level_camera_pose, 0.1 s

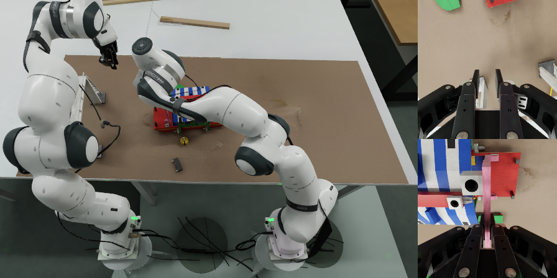R -186 896 696, 3 97 24, -99 5 -10, 9. L -378 785 750, 0 100 0, -13 0 -99, 25. Camera 1126, 2 89 46, 100 -2 0
R454724424503597524401505490009 L406696438500600500487500401025

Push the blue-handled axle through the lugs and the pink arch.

R453725425502597526401505489000 L406696438500600500487500401024
